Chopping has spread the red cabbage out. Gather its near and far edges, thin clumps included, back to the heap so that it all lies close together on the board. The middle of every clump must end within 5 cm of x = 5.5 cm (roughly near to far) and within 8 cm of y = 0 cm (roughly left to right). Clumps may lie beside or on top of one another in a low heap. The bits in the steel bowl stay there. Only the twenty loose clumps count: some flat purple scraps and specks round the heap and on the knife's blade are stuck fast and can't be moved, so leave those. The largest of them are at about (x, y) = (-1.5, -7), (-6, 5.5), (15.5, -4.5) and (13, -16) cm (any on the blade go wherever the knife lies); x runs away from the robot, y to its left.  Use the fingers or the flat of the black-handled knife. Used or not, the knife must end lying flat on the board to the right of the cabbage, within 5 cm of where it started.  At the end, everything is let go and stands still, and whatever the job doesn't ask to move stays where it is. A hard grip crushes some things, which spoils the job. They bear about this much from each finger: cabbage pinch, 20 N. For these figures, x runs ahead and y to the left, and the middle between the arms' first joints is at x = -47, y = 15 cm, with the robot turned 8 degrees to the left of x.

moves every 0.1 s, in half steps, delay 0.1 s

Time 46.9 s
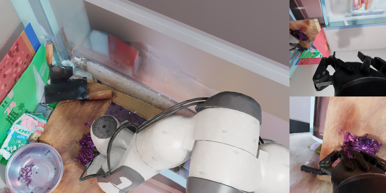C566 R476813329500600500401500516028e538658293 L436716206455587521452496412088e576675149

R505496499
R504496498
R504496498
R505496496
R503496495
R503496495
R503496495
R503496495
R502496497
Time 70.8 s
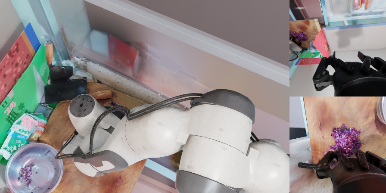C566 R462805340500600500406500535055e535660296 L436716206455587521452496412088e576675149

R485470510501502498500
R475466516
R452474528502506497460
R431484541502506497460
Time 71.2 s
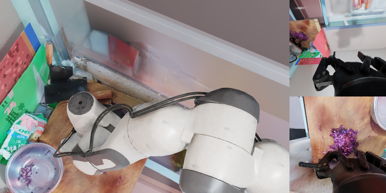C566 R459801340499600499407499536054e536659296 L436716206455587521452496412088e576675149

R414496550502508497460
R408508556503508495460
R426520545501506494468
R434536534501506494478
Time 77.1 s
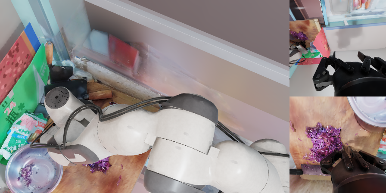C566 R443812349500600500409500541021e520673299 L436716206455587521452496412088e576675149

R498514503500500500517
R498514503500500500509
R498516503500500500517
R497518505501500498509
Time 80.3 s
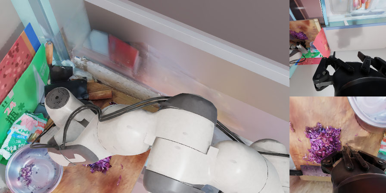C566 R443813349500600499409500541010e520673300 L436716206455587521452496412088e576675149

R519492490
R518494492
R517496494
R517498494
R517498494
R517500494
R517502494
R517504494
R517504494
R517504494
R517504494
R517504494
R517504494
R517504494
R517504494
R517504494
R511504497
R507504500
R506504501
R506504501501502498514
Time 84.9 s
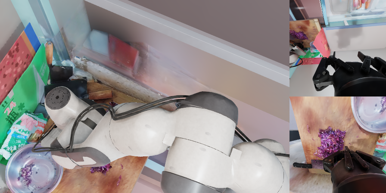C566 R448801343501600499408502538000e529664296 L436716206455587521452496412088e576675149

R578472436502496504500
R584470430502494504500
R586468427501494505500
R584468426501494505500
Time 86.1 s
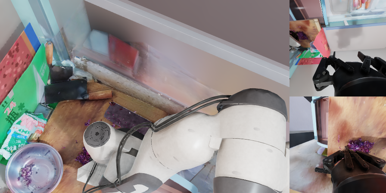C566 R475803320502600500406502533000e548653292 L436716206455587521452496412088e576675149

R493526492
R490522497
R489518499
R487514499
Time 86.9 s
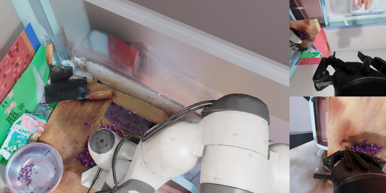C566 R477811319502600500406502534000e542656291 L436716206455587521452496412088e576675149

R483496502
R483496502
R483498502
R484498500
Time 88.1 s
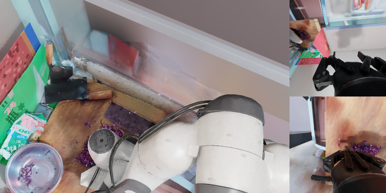C566 R475812319500600500406500533000e540656291 L436716206455587521452496412088e576675149

R499496497
hold
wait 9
R504500500
R504500500
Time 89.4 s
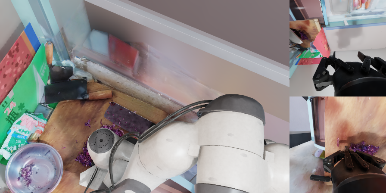C566 R474812319500600500405500533000e540656291 L436716206455587521452496412088e576675149

R504500500
R504500500
R504500500
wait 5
R500502500
R502504501
R502506501
R500508500
R499510502
R497512501
R497512501500500500514
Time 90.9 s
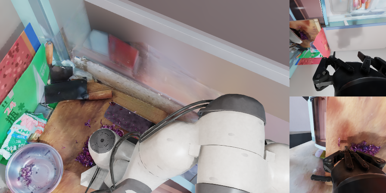C566 R475812319500600500406500533000e540656291 L436716206455587521452496412088e576675149

R496512500500500500509
R496510500500500500506
R496510500
R496510500
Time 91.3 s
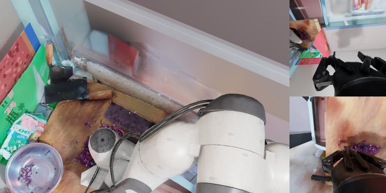C566 R475812319500600500406500533009e540656291 L436716206455587521452496412088e576675149

R496510500
R496510500
R496510500
R495508501
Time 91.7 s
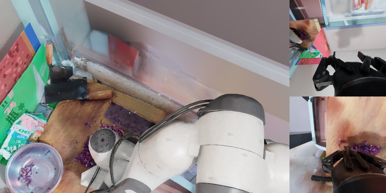C566 R475812318500600499406501533009e540656291 L436716206455587521452496412088e576675149

R492504502
R494504503
R494504503501500498510
R496504502501500498510
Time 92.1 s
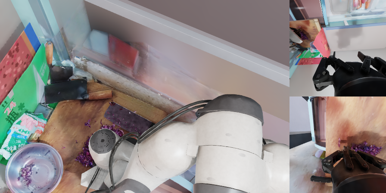C566 R475813318500600500406500533011e540657291 L436716206455587521452496412088e576675149

R497504501501500498507
R500500500500500500500
hold
hold
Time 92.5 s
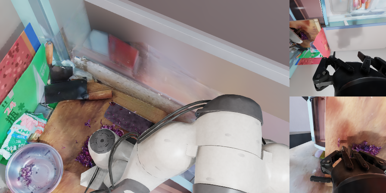C566 R475813319500600500406500533019e539657291 L436716206455587521452496412088e576675149

hold
R505488499500504500500
R508478498500508500500
R512466495500524500481
R517454494500540500481
R525446496500550500485
R534442497499556497495
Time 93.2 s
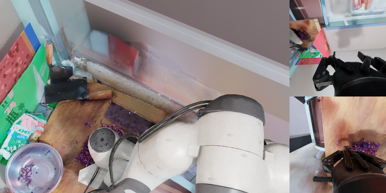C566 R474811320499600501410499543003e541656291 L436716206455587521452496412088e576675149

R540452507498558496500
R542462515497558498500
R541474521497558498500
R542480524498558496500
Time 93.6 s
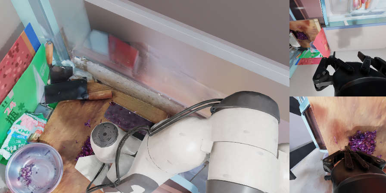C566 R476806323498600501425498566000e545654292 L436716206455587521452496412088e576675149

R539486525496558495500
R535486523495558497500
R530496520495548497500
R526506515495538497500
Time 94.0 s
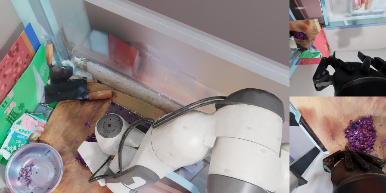C566 R479806329499600502445498584000e546653293 L436716206455587521452496412088e576675149

R522510510495528497500
R518516505498518496500
R512516502498512496500
R504516500499508497500
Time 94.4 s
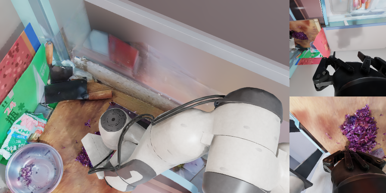C566 R482808332500600500456500590000e545654294 L436716206455587521452496412088e576675149

R498512499
R496510500
R496506500
R497504501
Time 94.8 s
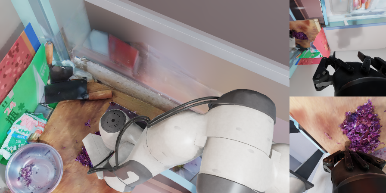C566 R482810332501600500458500591000e543655293 L436716206455587521452496412088e576675149

R497502501
R497502501
R497502501
R496502500
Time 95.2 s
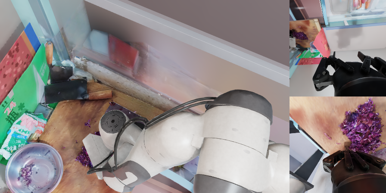C566 R482811332501600500458500591000e541656293 L436716206455587521452496412088e576675149

R496502500
hold
hold
hold
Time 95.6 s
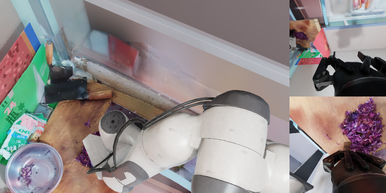C566 R482812332501600500458500591000e541656293 L436716206455587521452496412088e576675149

R497496501
R498496499
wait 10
R501500498
R501502498
R503506499
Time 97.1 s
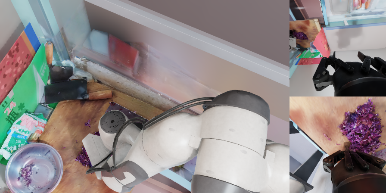C566 R482812332501600500458500591000e541656293 L436716206455587521452496412088e576675149

R503508499
R503506502500500500514
R503506502500500500508
R503506502
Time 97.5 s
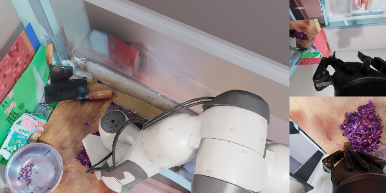C566 R482812332500600500458500591008e541656293 L436716206455587521452496412088e576675149

R503506502
R503506502
R503506502
R503506502
R503506502
R503506502
R502504501
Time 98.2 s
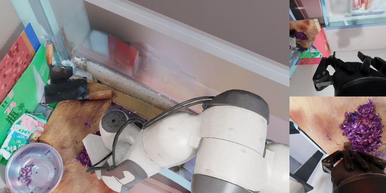C566 R482812332500600500458500591008e540656294 L436716206455587521452496412088e576675149

hold
R500502500500500500508
R500500500500500500508
R500500500500500500505
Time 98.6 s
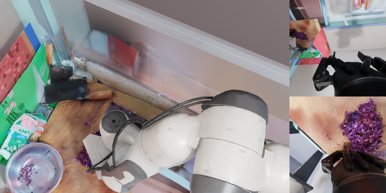C566 R482813332500600500458500591014e540657294 L436716206455587521452496412088e576675149

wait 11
R502490497500496500500
R504480493500494500500
R506468490500478500484
R506456485500464500484
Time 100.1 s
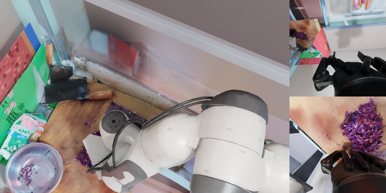C566 R482813332500600500457500590015e541656294 L436716206455587521452496412088e576675149

R512448486500454500488
R520444486497450501500
R528452495497448498500
R534462505495448497500
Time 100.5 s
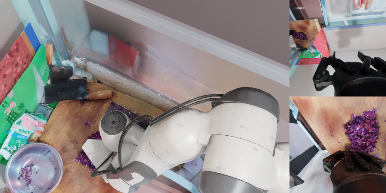C566 R482808332499600502438498579000e545654294 L436716206455587521452496412088e576675149

R538472515495446497500
R538480522495446497500
R538484526498446496500
R538486526498446496500
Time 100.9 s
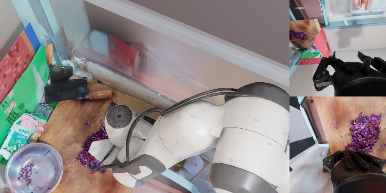C566 R486806335499600501420498560000e549652296 L436716206455587521452496412088e576675149

R536486525498446496500
R533488526497446498500
R526498524497458498500
R519506520497470498500
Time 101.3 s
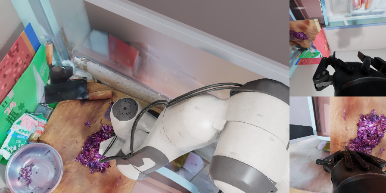C566 R490806340500600501407499537000e550652298 L436716206455587521452496412088e576675149

R512510511498482499500
R502516504498490499500
R496520500
R492522498
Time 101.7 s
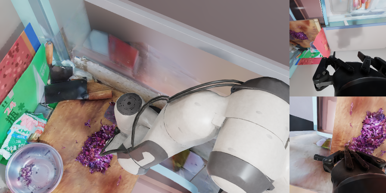C566 R492807343500600500404500527000e550653299 L436716206455587521452496412088e576675149

R493518500
R491512504
R490508506
R490506506
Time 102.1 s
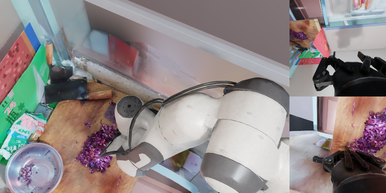C566 R492810342500600500404500527000e547654299 L436716206455587521452496412088e576675149

R490506506
R490506506
R490506506
R490506506
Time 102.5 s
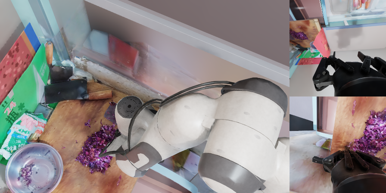C566 R492811342500600500404500527000e546654299 L436716206455587521452496412088e576675149

R488506505
R488504505
R488502505
R491502504
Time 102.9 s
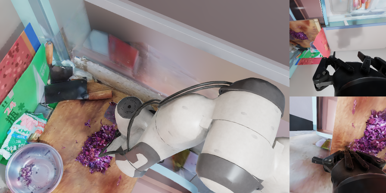C566 R492812342500600500404500527000e545655299 L436716206455587521452496412088e576675149

R491500504
R491500504
R494500503
hold
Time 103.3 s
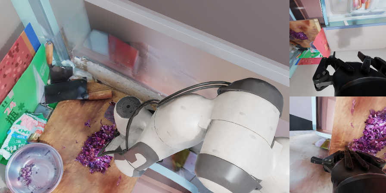C566 R491812343500600501404500527000e545655299 L436716206455587521452496412088e576675149

hold
hold
hold
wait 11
R500500500
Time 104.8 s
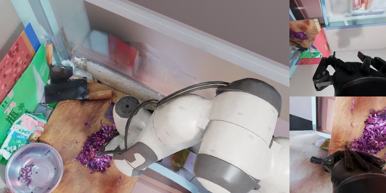C566 R491812343500600500404500527000e544655299 L436716206455587521452496412088e576675149

R500502500
R500504500
R500508500
R500506500500500500514
R500506500500500500508
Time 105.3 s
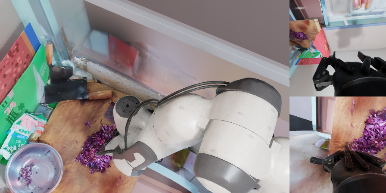C566 R491812343500600500404500527002e544655300 L436716206455587521452496412088e576675149

R500506500500500500505
R499506502
R501506503
R501506503
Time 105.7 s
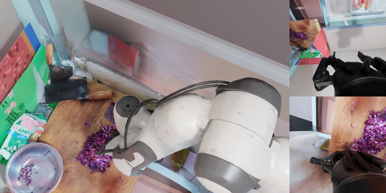C566 R491812342500600499404500527008e544655300 L436716206455587521452496412088e576675149

R501506503
R499504502
R498502503
hold
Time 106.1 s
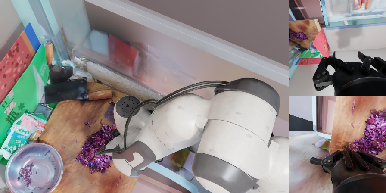C566 R491813342500600499404501527008e544655300 L436716206455587521452496412088e576675149

hold
R499500502502500501509
R499500502502500501509
R500500500502500501507
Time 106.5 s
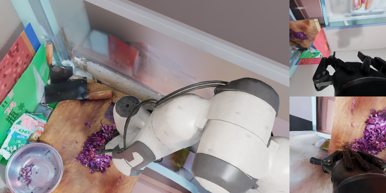C566 R491813343500600499404500527014e543656300 L436716206455587521452496412088e576675149

hold
hold
hold
hold
hold
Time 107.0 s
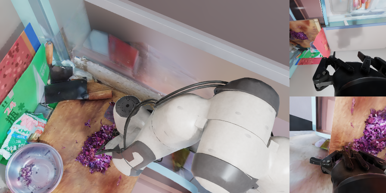C566 R491813343500600500404500527018e543656300 L436716206455587521452496412088e576675149

hold
hold
hold
hold
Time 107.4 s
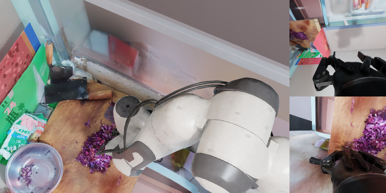C566 R491813343500600500404500527018e543656300 L436716206455587521452496412088e576675149

hold
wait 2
R506484497501492498500
R512468495501484498500
R516456496498472499500
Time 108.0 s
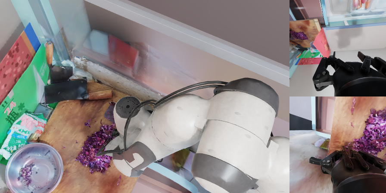C566 R491813343500600501403500524018e544655300 L436716206455587521452496412088e576675149

R518444497497462501500
R522442499496454500533
R528444500496450500533
R530452504494448499530
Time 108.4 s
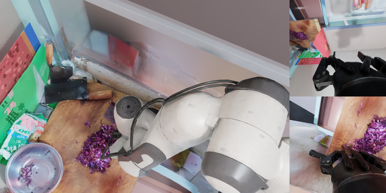C566 R492808343500600503400500506026e548653299 L436716206455587521452496412088e576675149

R534460505492448498520
R538464510484448496511
R539468516478448494500
R539470520473448491500
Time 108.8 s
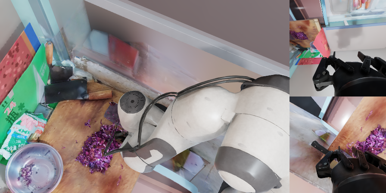C566 R496805344501600500402501480051e554651300 L436716206455587521452496412088e576675149

R534470524470448492500
R529472526471448490500
R528476528472448489500
R532482532473448487500
